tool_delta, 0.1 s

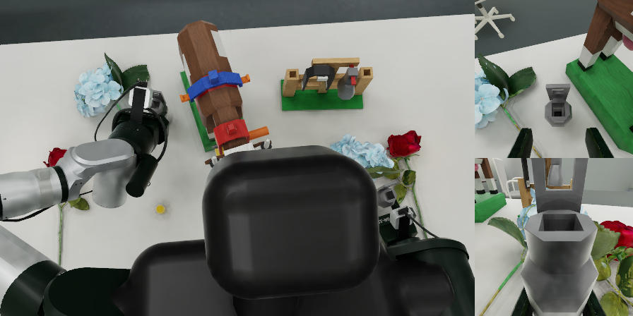R 340 1146 151, -29 27 92, 95 0 30, 44. L -200 1045 332, 13 71 69, 98 0 -19, 51. Camera 1192, 0 98 22, 100 0 0

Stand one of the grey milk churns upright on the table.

R497499501500500500456 L500500500500500500500
